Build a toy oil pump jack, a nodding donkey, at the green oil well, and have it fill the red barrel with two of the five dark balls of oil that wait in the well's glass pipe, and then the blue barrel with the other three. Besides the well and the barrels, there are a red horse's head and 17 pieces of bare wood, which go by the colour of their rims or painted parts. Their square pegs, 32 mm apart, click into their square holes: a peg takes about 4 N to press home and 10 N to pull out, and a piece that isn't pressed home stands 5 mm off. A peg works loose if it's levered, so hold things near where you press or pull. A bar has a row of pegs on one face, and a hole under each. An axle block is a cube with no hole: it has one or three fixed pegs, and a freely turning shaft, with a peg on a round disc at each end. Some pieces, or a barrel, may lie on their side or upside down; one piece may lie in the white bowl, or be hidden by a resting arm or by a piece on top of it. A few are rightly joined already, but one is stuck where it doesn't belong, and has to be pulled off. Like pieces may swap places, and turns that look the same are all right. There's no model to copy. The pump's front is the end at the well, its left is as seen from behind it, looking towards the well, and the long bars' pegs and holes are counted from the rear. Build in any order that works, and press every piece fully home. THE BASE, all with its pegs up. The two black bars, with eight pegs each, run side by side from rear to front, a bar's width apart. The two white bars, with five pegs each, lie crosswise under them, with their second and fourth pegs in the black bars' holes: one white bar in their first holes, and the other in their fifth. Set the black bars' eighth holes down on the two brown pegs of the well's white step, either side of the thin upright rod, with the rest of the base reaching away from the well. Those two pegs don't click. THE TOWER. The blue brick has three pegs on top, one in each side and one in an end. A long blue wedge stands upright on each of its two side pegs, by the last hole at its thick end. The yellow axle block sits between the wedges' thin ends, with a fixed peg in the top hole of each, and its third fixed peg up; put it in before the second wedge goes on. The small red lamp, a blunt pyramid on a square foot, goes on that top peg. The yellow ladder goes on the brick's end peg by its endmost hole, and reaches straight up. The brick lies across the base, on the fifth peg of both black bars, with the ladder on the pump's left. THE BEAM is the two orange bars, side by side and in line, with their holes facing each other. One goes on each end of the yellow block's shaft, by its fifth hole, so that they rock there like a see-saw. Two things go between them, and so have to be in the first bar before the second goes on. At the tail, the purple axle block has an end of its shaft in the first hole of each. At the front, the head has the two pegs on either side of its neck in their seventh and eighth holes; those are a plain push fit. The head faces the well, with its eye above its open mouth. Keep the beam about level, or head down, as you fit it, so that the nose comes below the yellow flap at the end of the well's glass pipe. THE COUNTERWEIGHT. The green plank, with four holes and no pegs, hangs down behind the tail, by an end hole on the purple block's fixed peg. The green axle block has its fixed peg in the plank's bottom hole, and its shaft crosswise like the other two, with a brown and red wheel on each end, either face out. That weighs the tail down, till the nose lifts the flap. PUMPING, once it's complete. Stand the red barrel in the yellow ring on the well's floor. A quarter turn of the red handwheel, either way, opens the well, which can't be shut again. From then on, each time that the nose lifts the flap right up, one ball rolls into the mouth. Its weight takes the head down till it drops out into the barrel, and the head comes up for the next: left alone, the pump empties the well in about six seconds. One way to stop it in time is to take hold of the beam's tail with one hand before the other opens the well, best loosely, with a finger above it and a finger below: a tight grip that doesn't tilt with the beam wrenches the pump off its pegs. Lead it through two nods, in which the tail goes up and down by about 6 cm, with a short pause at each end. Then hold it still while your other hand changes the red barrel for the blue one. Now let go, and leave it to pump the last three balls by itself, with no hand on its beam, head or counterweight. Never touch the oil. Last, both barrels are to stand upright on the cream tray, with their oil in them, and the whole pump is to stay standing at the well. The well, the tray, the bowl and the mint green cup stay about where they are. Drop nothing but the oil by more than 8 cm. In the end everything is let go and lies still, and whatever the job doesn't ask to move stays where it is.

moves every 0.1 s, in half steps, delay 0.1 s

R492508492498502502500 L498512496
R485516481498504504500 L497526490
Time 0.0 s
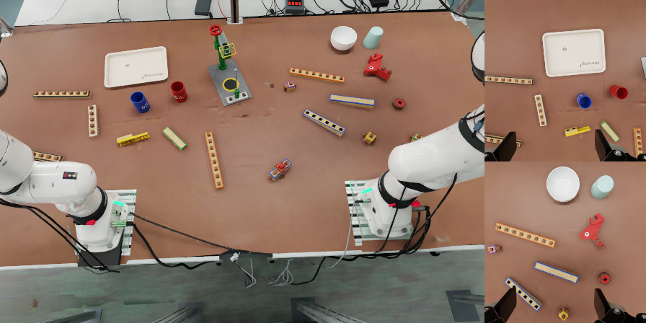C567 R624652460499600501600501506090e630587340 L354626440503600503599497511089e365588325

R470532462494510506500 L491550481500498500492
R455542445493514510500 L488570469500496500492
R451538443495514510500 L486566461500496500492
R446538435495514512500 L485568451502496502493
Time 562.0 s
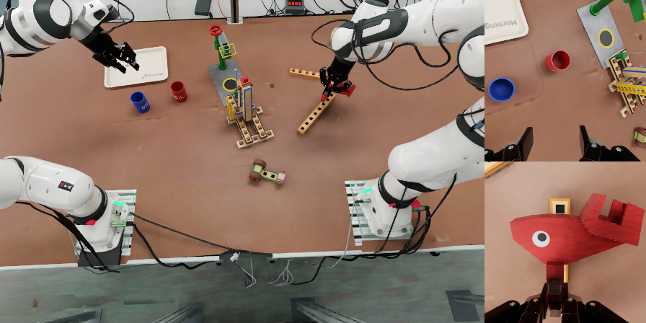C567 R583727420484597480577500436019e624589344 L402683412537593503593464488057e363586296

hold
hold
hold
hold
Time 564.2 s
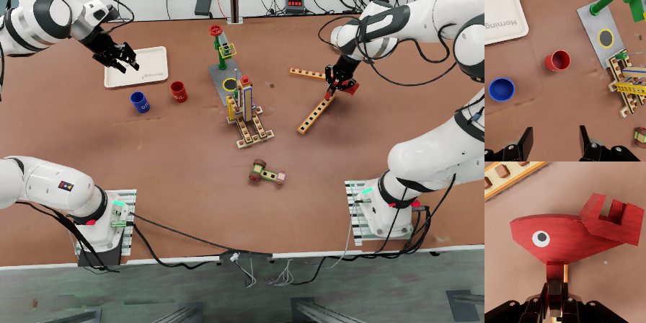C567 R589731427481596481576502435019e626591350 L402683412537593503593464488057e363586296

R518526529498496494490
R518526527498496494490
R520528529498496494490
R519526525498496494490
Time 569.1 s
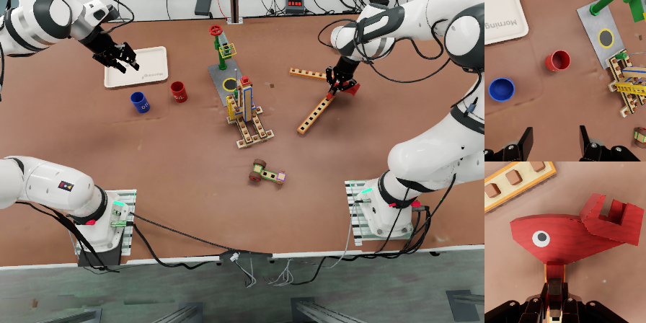C567 R593738431485596479577498436019e626595358 L402683412537593503593464488057e363586296

R498520508
R496520508
R496518508
R496518508
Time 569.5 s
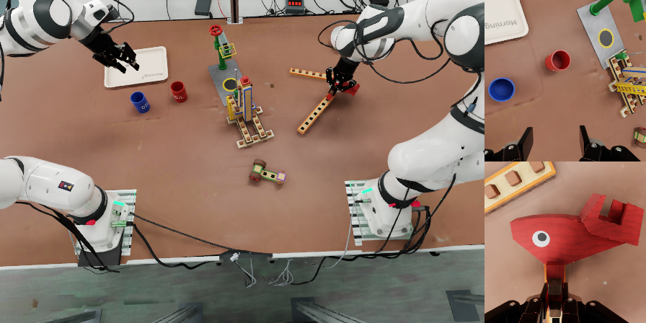C567 R593739431485597479576498436019e626595359 L402683412537593503593464488057e363586296

R496518508
R496518508
R496518506
R498514506
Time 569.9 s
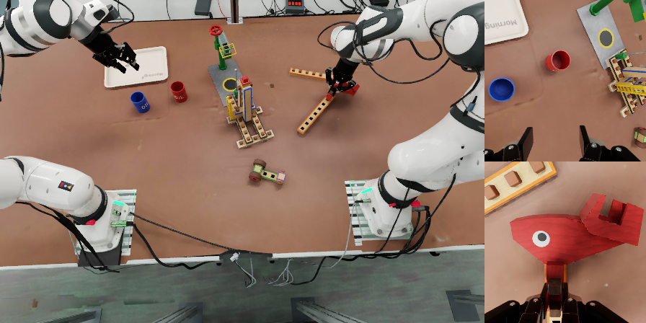C567 R593740431485597480576499436019e626595359 L402683412537593503593464488057e363586296

R498510504
R498510504
R498510504
R498510504
R498510504
R498510504
R498510506
R498510504
R498510504
R498510504
R498510506
R498510504
R498510504
R498510506
R498508506
R496508508
R495508510
R495508510
R493506512
R493506514
R493506514
R493506516
R493504516
R493506514
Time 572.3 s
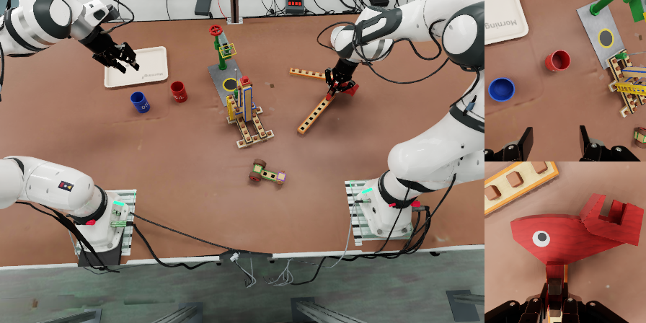C567 R593741432485597480577499436019e626596360 L402683412537593503593464488057e363586296

R495502510
R500496504
R500492500
R502492498
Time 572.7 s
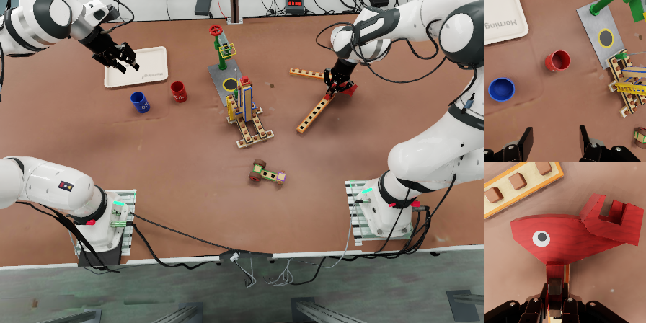C567 R592742433484597480577499436019e626597362 L402683412537593503593464488057e363586296

R502494496
R502494496
R502494494
R502494496
R502494494
R502494496
R502494494
R502494494
R502494494
R502494494
R502494494
R502494494
R502494494
R502494494
R502494496
R502494496
R500494496
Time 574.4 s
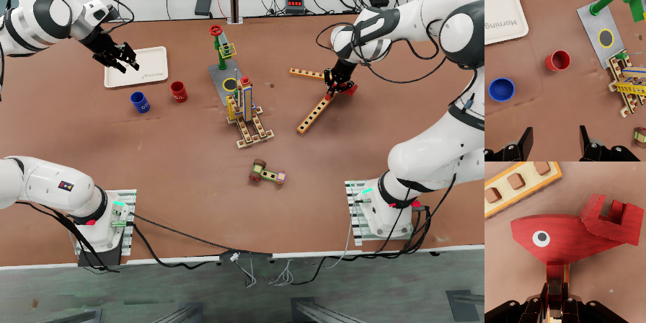C567 R593743432484597479577499436019e626597362 L402683412537593503593464488057e363586296

R498492498
R498492500
R498494502
R496496502
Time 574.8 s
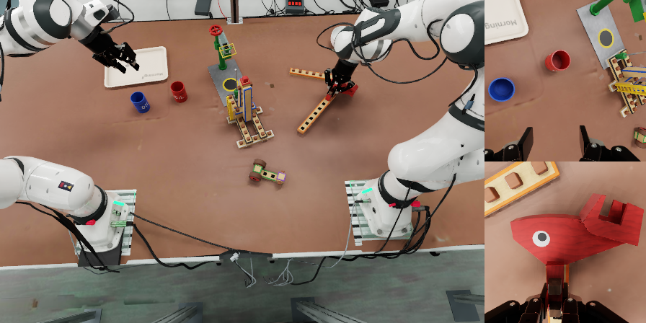C567 R593742432485597480577499436019e626596361 L402683412537593503593464488057e363586296

R496498500
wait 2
R498502500
R498504500
R498506500
R498508500
R498512500
R498514500
R498518502
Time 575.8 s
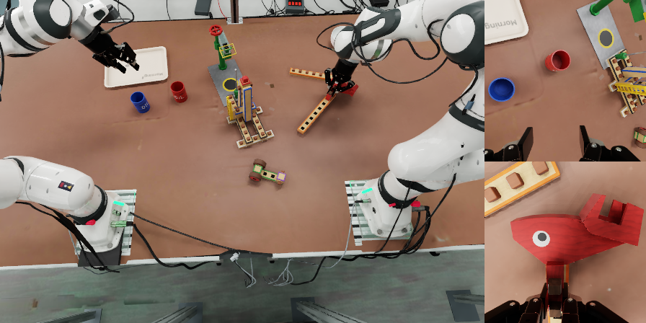C567 R593742432485597480577499436019e626596361 L402683412537593503593464488057e363586296

R498522502
R496524504
R496528506
R496526508
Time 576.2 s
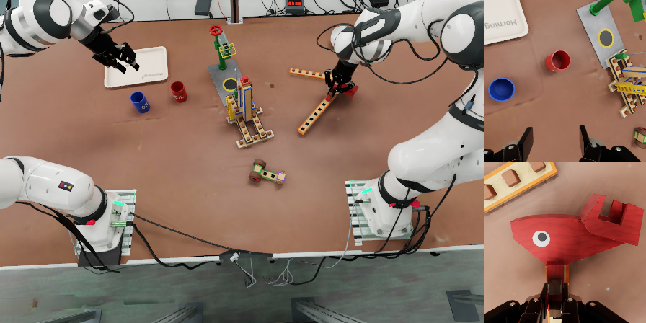C567 R593742431485597479577498436019e626596361 L402683412537593503593464488057e363586296

R495526512
R495526512
R495526512
R495524512
R495524512
R495518512
R495512512
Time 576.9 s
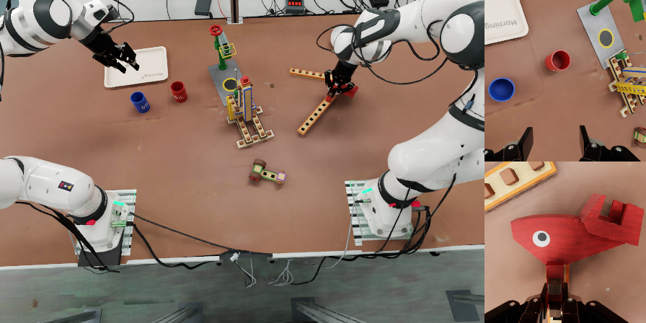C567 R593743431485597479577498436019e626596361 L402683412537593503593464488057e363586296

R495508512
R495504512
R495502512
R495502512
R495502512
R495502512
R495502512
R495502512
R497502510
R498502506
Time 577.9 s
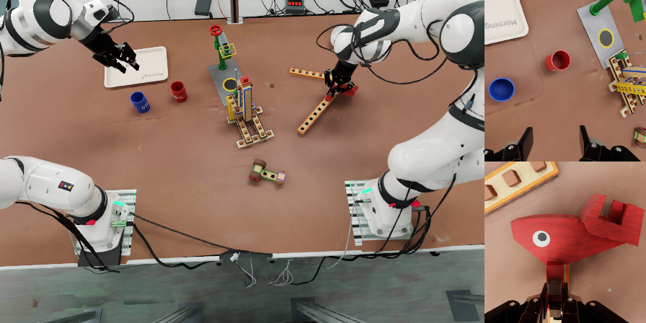C567 R593743431484597480577499436019e626596362 L402683412537593503593464488057e363586296

hold
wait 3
R502502500502498502490
R502502500504498504490
R502502498508500506490
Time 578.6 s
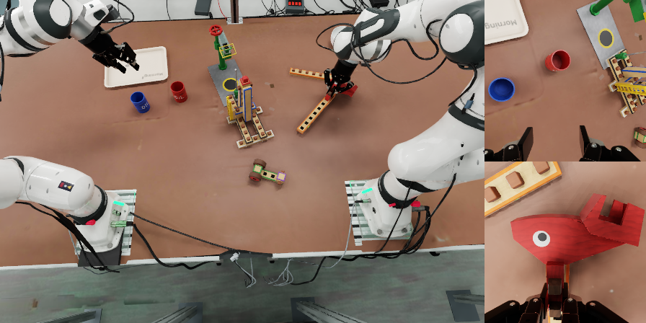C567 R593743432484597480577500436019e626597362 L402683412537593503593464488057e363586296

R502502496510500509490
R506500492511500511490
R508500492513500513490
R509500490515500513490
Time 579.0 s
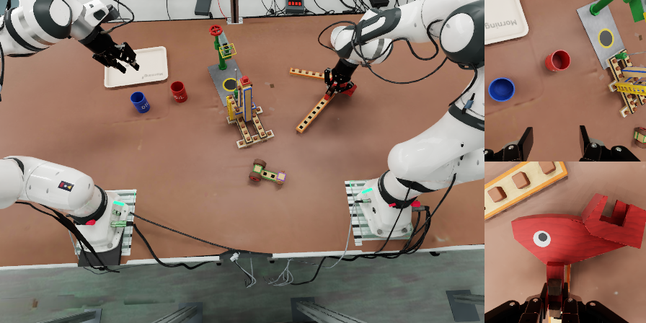C567 R592743433479596482577505436019e626596362 L402683412537593503593464488057e363586296

R509500490515500513490
R507500488515500511490
R507500488515500511490
R507500488515500511490
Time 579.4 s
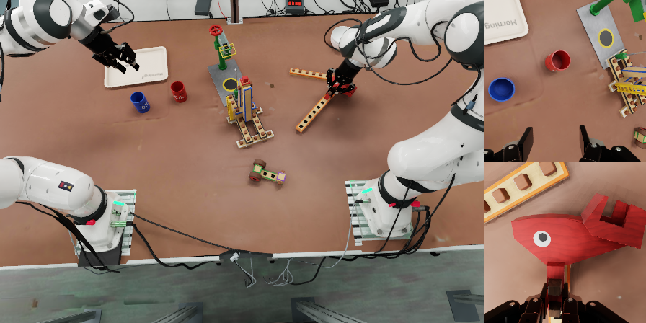C567 R592743433471595487576515436019e628596360 L402683412537593503593464488057e363586296

R507500488515500511490
R507500486515500511490
R507500486516500509490
R509498484514500509490
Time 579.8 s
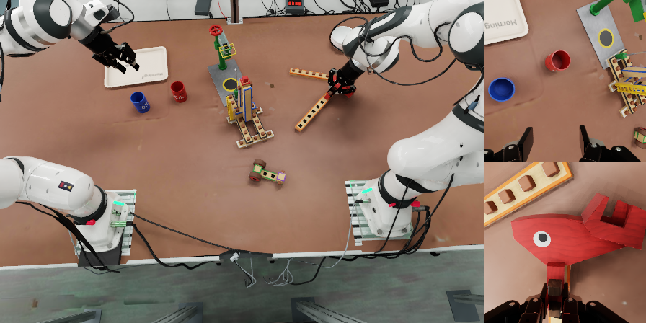C567 R593743433464593494574525437019e629595359 L402683412537593503593464488057e363586296

R509498482514500507490
R513500479510500505490
R517500475508500500490
R517500475
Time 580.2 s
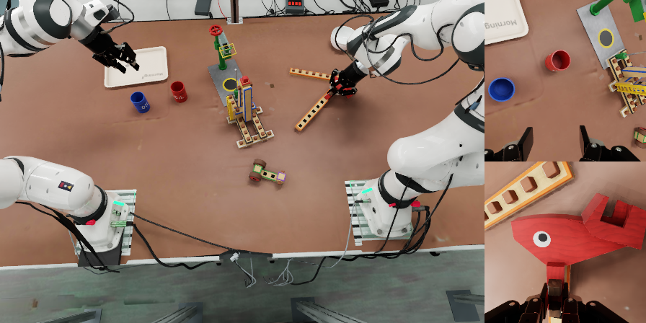C567 R593743433458591499572532438019e630595358 L402683412537593503593464488057e363586296

R520500473
R522500471
R520500471
R520500473
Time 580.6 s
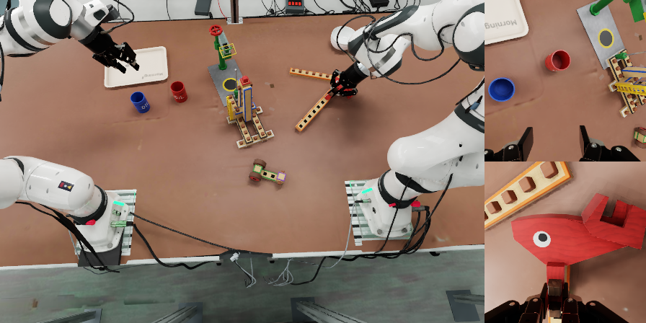C567 R593743433458591500572533439019e630594358 L402683412537593503593464488057e363586296

R520500473
R520500473
R520500473
R520500473
R520498473
R520498473
R520498473
R520498473
R520498473
R520498473
R520498473
R520500473502500496514
R520498473502500496511
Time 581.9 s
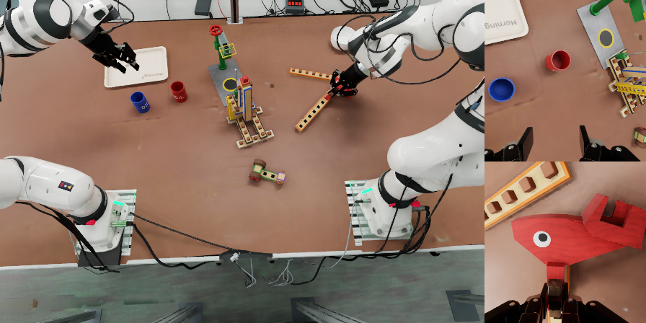C567 R594743433458591500572534439019e630594358 L402683412537593503593464488057e363586296

R520498473500500496511
R516498473500500496505
R509492479
R505488484
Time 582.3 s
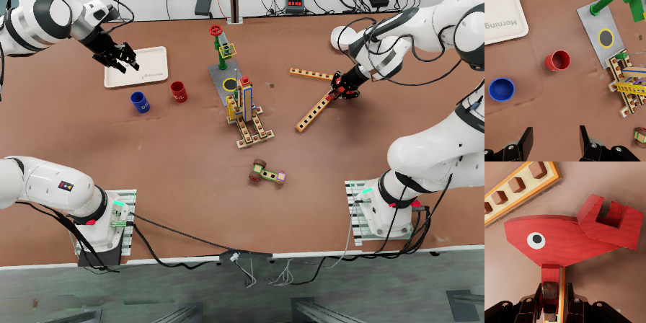C567 R595745431459591500572533439030e631594358 L402683412537593503593464488057e363586296

R503486490
R502486494
R500488498
R498492500
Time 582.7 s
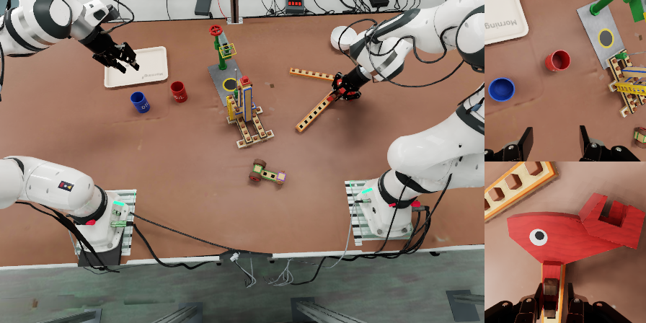C567 R596744429459591501572533439030e631593356 L402683412537593503593464488057e363586296

R496496500
R496492506
R495488510
R501472514
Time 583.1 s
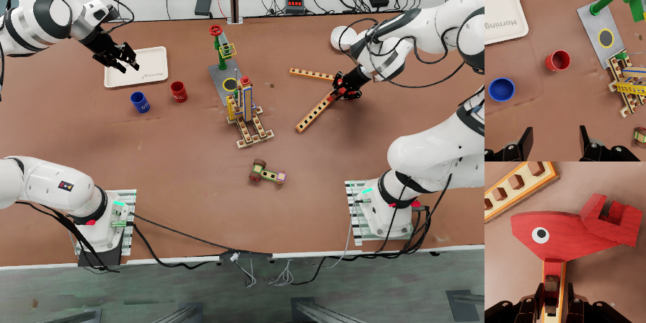C567 R596743429460592501573533439030e630593355 L402683412537593503593464488057e363586296

R507456518498500504500
R515446523
R521440525
R519462523498502500528
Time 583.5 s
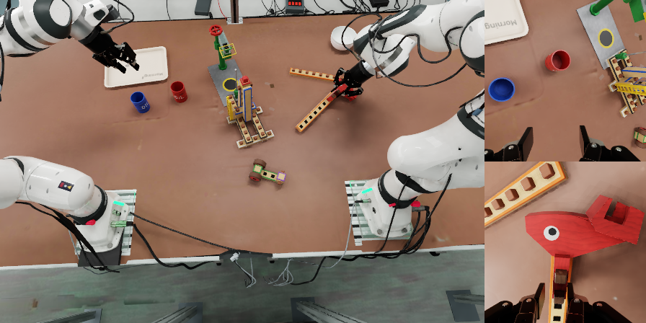C567 R597737431458591501572534440030e630591351 L402683412537593503593464488057e363586296

R511486519498502500528
R503508514498500498528
R499520510496500498515
R497526512
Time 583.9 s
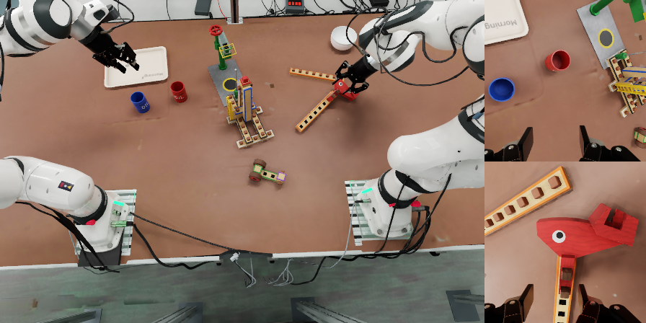C567 R598733432458591502572535440057e630590348 L402683412537593503593464488057e363586296

R495530512
R495530512
R497528512
R497528514
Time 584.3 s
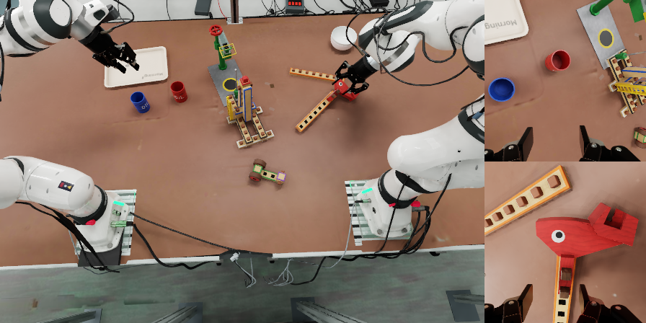C567 R598734432458591502572535440058e630590349 L402683412537593503593464488057e363586296

R497526514
R497524516
R495518514
R497512512
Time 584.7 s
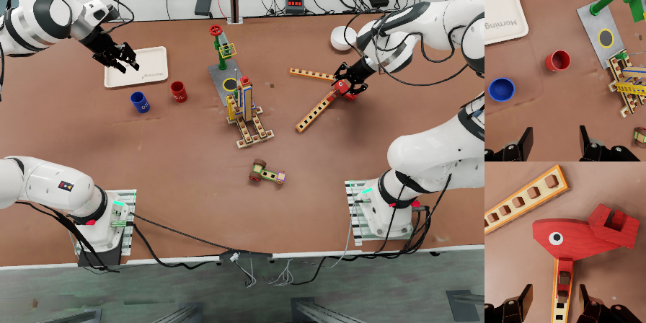C567 R598736433459591501573534440058e630591351 L402683412537593503593464488057e363586296

R500504508
R502498502
R502494498
R502494496
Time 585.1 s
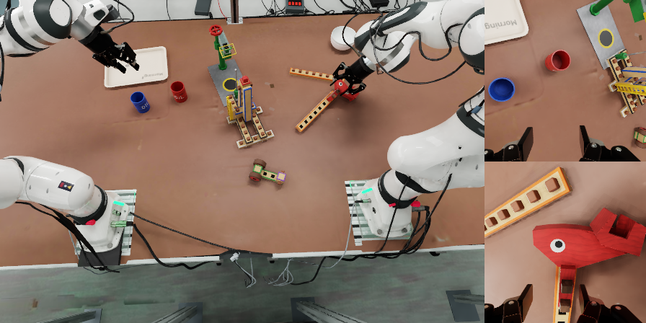C567 R597738434458591500572533439058e631592354 L402683412537593503593464488057e363586296

R500494496
R500494496
R500494496
R502494496
R502494496
R502494496
R502500494
R501506490502504500500
R499522486502506500500
R497534482502510500500
R489544483500510502500
R483548487500508502500
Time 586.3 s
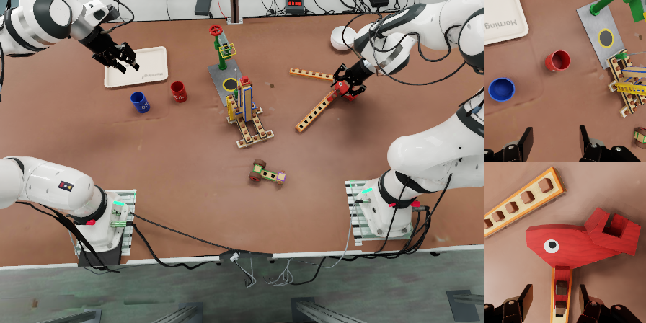C567 R598740433460591502571533437058e631592354 L402683412537593503593464488057e363586296

R480548495502506502500
R478548499
R478544501
R480542501
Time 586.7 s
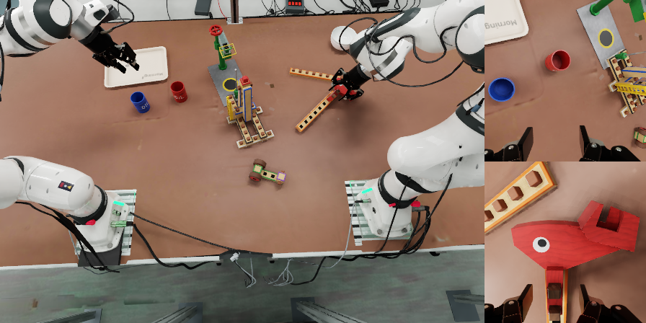C567 R597744432461592503569532435058e630593356 L402683412537593503593464488057e363586296

R482536503
R482534505
R482532507502500506500
R481530509502500506500
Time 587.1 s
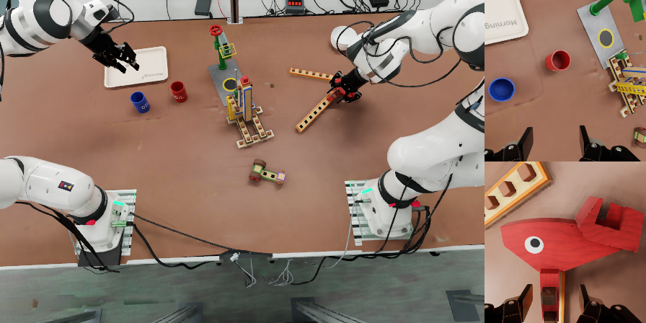C567 R596747431461592503569531435058e630595359 L402683412537593503593464488057e363586296

R481528511502500506500
R481524511
R483520511
R483518511
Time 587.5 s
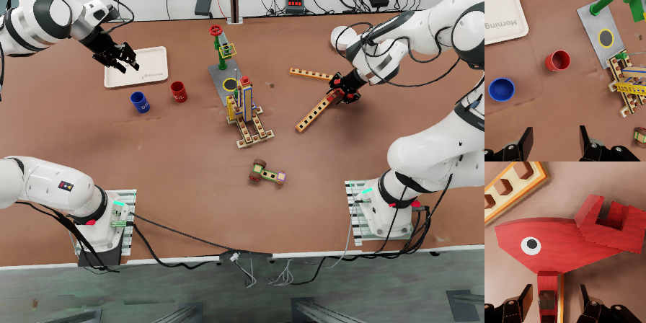C567 R596748431461592503569532435058e631595360 L402683412537593503593464488057e363586296

R485518511
R485518509
R488518507
R492514506
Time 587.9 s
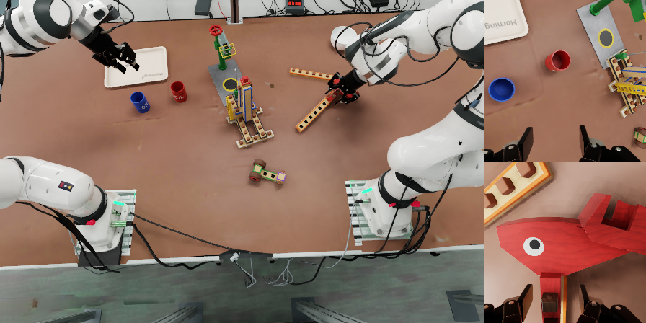C567 R594749431460591503569533435058e631596361 L402683412537593503593464488057e363586296

R498508506
R500500504
R502496502
R504492500
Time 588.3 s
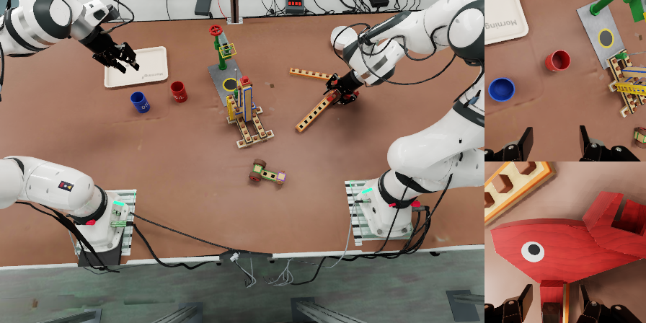C567 R593751432459591503568534435058e631598364 L402683412537593503593464488057e363586296

R504494498
R504494496
R502494496
R500494496
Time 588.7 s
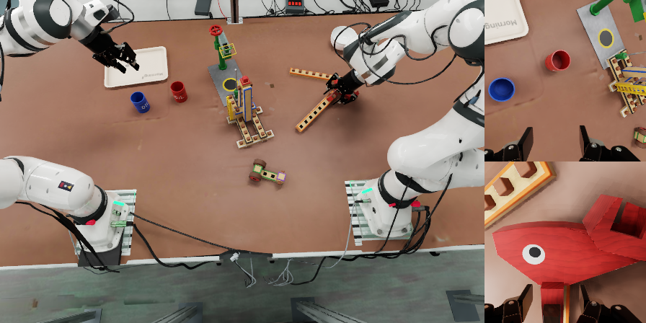C567 R594751433458591504568534435058e631598364 L402683412537593503593464488057e363586296

R500494494
R500494494
R502494496
R502494496500500500460
R502494496500500500460
R502494496500500500460
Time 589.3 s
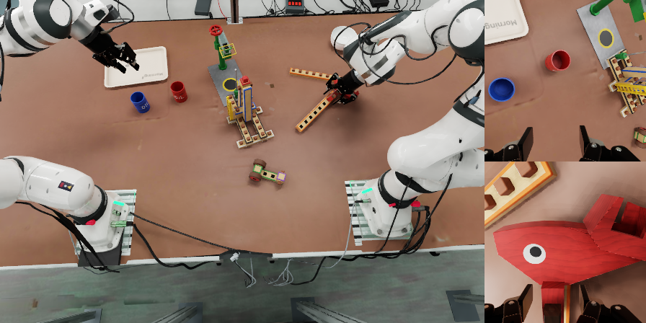C567 R593751433458591504568534435050e631598364 L402683412537593503593464488057e363586296

R502496494500500500460
R502498494498500500469
R500498496498500500470
R500496498500500500470
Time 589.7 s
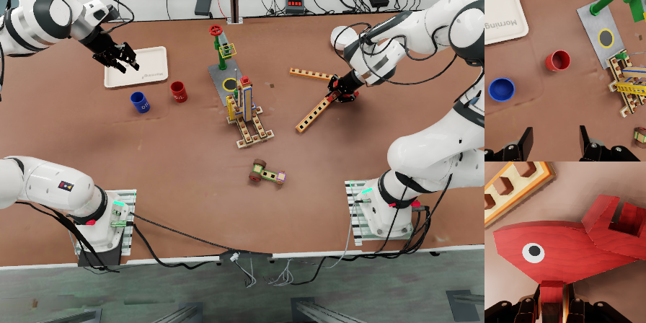C567 R594751432459591504568534435031e631597363 L402683412537593503593464488057e363586296

hold
hold
hold
hold
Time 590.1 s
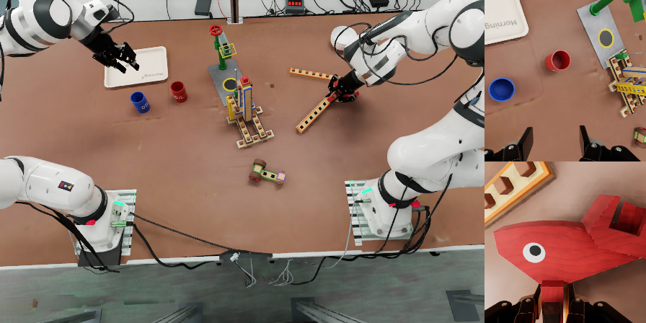C567 R594750432459591504568534435031e631597363 L402683412537593503593464488057e363586296

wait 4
R500494500 L504498498500496498500
R500486500 L510496495498490496500
R500464500 L525492487494480492500
R500446498 L537486480491470485500
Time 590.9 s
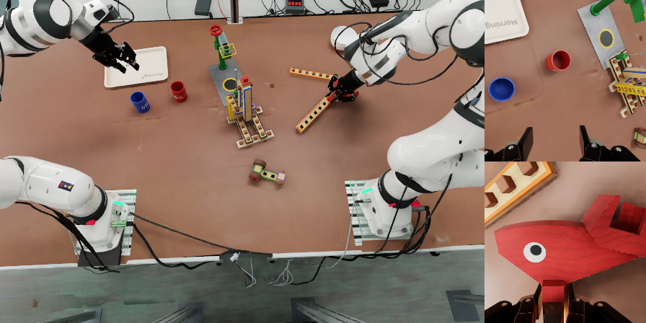C567 R593749432458591504568534436031e631596362 L402683412536593503593464490057e363586296

R492426492502494500490 L554482471487462479500
R485414485504486502490 L564478464485458475500
R471414474506476504490 L565476458485456475500
R460418468508468506490 L563474454487458475500
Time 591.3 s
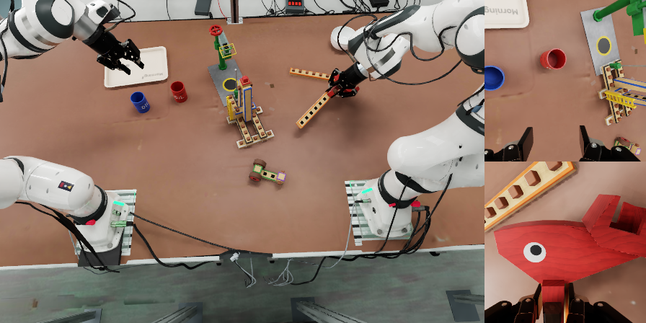C567 R591739432455589503569537438031e629593354 L408682411542591503591458509057e363586295

R464438470508470504490 L551474455491464479500
R458444469510468507490 L547474457491466479500
R452446469510464509490 L547474457491464477500
R453452473510466509490 L544476461491466479500
